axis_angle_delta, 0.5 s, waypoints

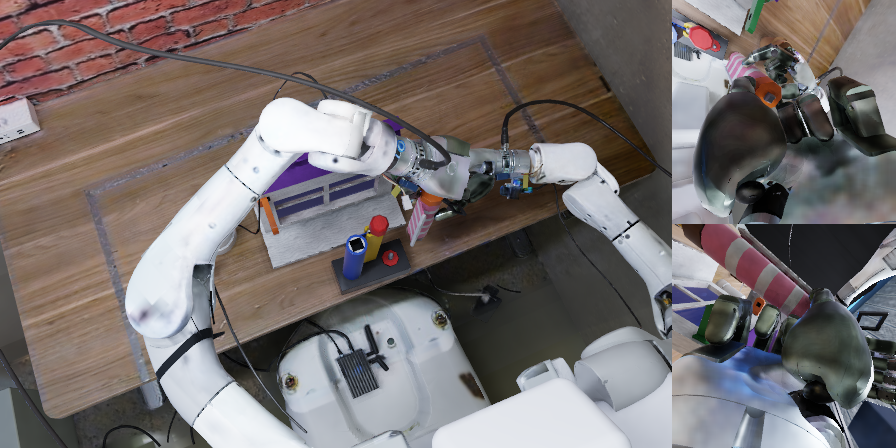R 362 -128 321, -46 87 18, -88 -48 7, 34, tips 42 -140 240, 41 -189 243, 32 -140 150, 53 -143 142, 67 -149 120. L 372 -125 393, 14 -5 -99, -27 -96 1, 39, tips -9 142 240, -8 193 238, 4 149 142, 22 153 132, 41 163 118. Camera 101 162 1357, 28 -12 -95, -39 -92 0

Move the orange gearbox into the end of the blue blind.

right position: 0.0 0.0 -0.2; rotation: -0.99 0.14 -0.04 0.2; gripper: 0.0; thumb: 0.0 0.0 0.0; index: 0.0 0.1 0.0; middle: 0.0 0.0 0.0
left position: 0.2 0.0 4.4; rotation: -0.06 -0.98 0.19 0.3; gripper: 0.0; middle: 0.0 0.0 0.0
